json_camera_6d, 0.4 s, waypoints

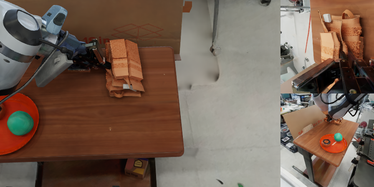R -95 -75 1004, 75 31 59, -67 40 63, 9. Camera 884, 0 -51 -86
{"arm": {"position": [-0.095, -0.075, 1.004], "rotation": [0.038, 0.861, -0.507, -0.666, 0.400, 0.630], "gripper": 0.009}}

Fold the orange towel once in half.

{"arm": {"position": [-0.093, -0.076, 1.001], "rotation": [0.027, 0.859, -0.511, -0.654, 0.402, 0.641], "gripper": 0.000}}
